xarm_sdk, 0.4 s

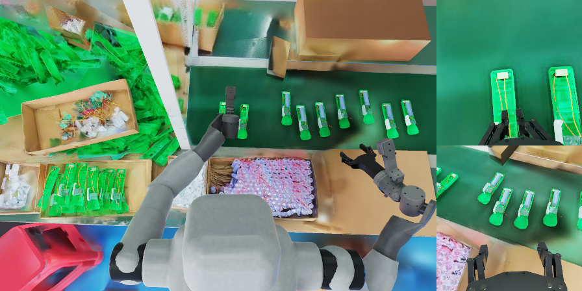R 363 -434 211, 75 32 -57, 40 -92 0, 72. L 569 18 22, 54 4 -84, -3 -100 -7, 12. Camera 62 32 1210, 29 1 -96, 3 -100 0
right.set_servo_cartesian([363.2, -433.5, 210.9, 179.8, -54.9, 23.6])
right.set_gripper_position(850)
left.set_servo_cartesian([568.5, 17.7, 22.3, -175.0, -32.2, -4.6])
left.set_gripper_position(139)

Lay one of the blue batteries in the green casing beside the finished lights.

right.set_servo_cartesian([360.6, -419.6, 208.0, 181.5, -52.2, 23.6])
left.set_servo_cartesian([496.0, 17.8, 90.0, -184.9, -33.3, -9.2])
left.set_gripper_position(136)
